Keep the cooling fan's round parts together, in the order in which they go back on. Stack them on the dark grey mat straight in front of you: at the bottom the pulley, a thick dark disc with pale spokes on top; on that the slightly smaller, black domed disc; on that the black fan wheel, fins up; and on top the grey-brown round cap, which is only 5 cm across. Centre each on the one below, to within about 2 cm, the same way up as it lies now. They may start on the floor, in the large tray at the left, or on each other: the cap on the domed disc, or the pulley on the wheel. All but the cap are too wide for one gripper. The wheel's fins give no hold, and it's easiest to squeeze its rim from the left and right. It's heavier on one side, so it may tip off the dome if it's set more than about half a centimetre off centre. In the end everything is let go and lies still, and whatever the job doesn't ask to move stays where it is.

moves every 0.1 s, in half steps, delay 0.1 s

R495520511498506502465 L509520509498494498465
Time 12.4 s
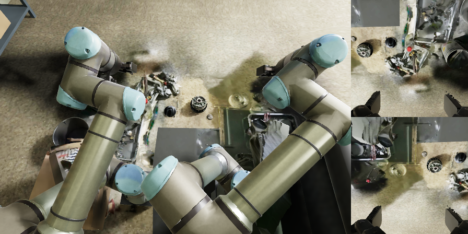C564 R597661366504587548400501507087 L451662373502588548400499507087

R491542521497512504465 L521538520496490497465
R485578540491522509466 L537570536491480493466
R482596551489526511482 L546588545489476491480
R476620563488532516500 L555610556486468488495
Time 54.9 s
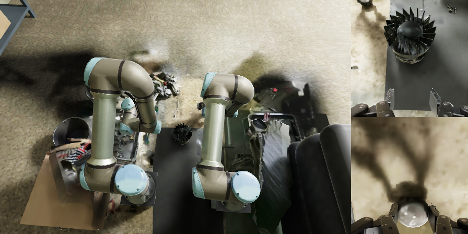C564 R571853425517598498506501600046 L474818385547588497494500400052

R471394479
R454386467
R429396448
R415410436
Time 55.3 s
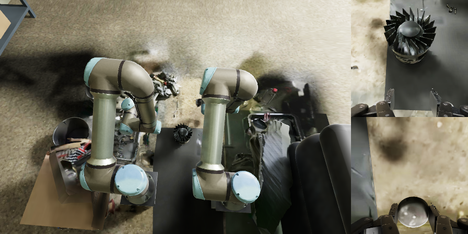C564 R566835420517598498506501600046 L474818385547588497494500400052

R400436424
R395448420
R391466417
R389474415
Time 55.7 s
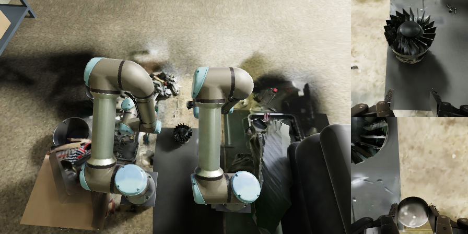C564 R548823406518598498506501600046 L474818385547588497494500400052

R389486415
R386492413
R398502422
R407510429
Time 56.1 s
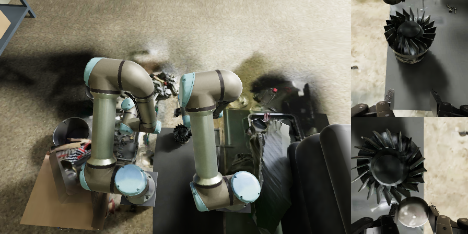C564 R528820391518598498506501600046 L474818385547588497494500400052

R440528455
R464546470
R489548489
R494540497
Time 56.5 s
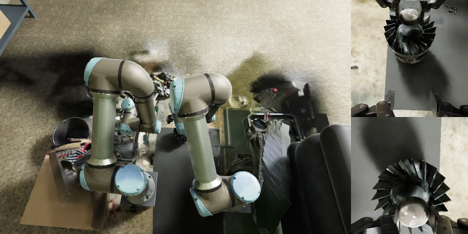C564 R518825383518598499506500600046 L474818385547588497494500400052

R498522500
R498510500
hold
hold
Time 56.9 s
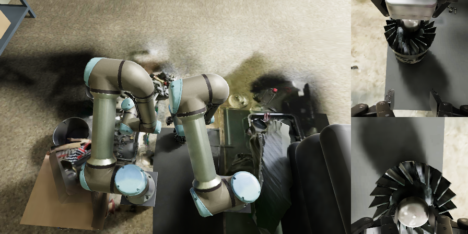C564 R518829383518598499506500600046 L474818385547588497494500400052

R498502500500500500522
R498502500500500500522
R498502500500500500522
R500502498500500500517
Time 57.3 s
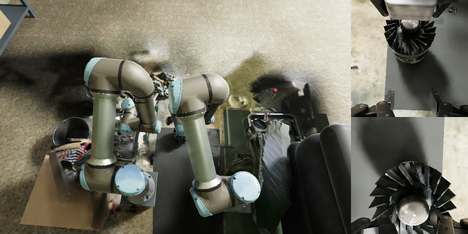C564 R518829383518598499506500600057 L474818385547588497494500400052

hold
hold
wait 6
R500480500
R500460500
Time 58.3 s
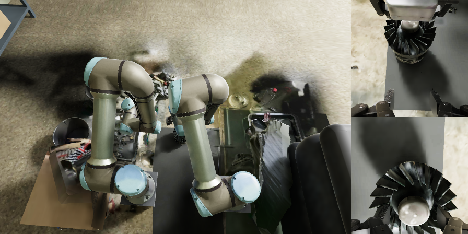C564 R518829382518598499506500600067 L474818385547588497494500400052

R514434500
R526426501
R536432502
R532446502
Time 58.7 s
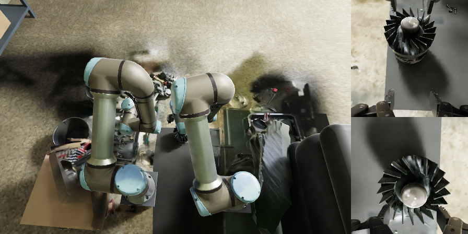C564 R520818382518598499506500600067 L474818385547588497494500400052

R520472502
R508486501
hold
hold
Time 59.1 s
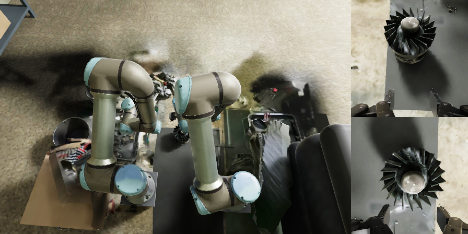C564 R523814382517598499506500600067 L474818385547588497494500400052

hold
hold
hold
hold
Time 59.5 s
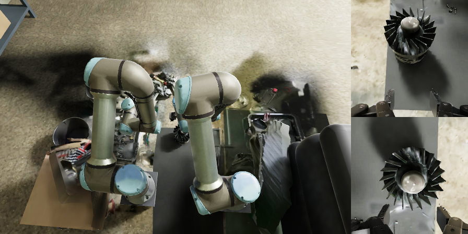C564 R524813382518598499506500600067 L474818385547588497494500400052

hold
hold
hold
hold
